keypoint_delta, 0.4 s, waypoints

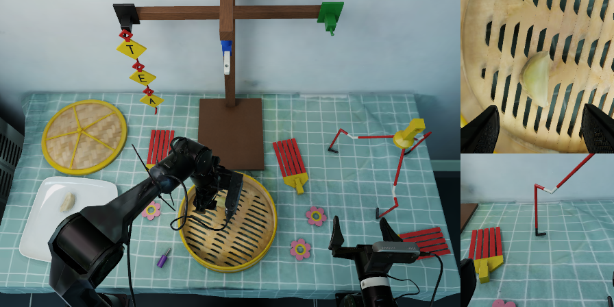R 286 789 182, 2 24 97, 100 1 -2, 99. L -51 846 272, 16 99 -4, -25 0 -97, 60. Camera 949, -1 91 41, 100 1 0

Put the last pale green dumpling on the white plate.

L514561497495501495503501502
